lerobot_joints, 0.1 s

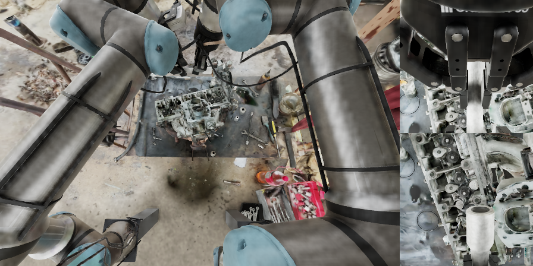R joints 97 -67 60 -85 -75 -82, 631 -22 363, 0 26 -97, -100 0 0, 16. L joints 63 -69 67 -99 -111 -120, 630 22 367, 0 -41 -91, -100 0 0, 39. Camera 256 -36 792, 31 -1 -95, 2 -100 2
{"right_j1.pos": 97.4, "right_j2.pos": -67.4, "right_j3.pos": 60.0, "right_j4.pos": -84.8, "right_j5.pos": -75.4, "right_j6.pos": -82.1, "right_grip.pos": 18, "left_j1.pos": 62.6, "left_j2.pos": -69.4, "left_j3.pos": 67.1, "left_j4.pos": -99.4, "left_j5.pos": -111.0, "left_j6.pos": -119.5, "left_grip.pos": 45}

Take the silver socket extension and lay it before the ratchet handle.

{"right_j1.pos": 97.7, "right_j2.pos": -67.1, "right_j3.pos": 59.4, "right_j4.pos": -84.5, "right_j5.pos": -75.4, "right_j6.pos": -81.8, "right_grip.pos": 0, "left_j1.pos": 62.6, "left_j2.pos": -69.4, "left_j3.pos": 67.1, "left_j4.pos": -99.4, "left_j5.pos": -111.0, "left_j6.pos": -119.5, "left_grip.pos": 45}
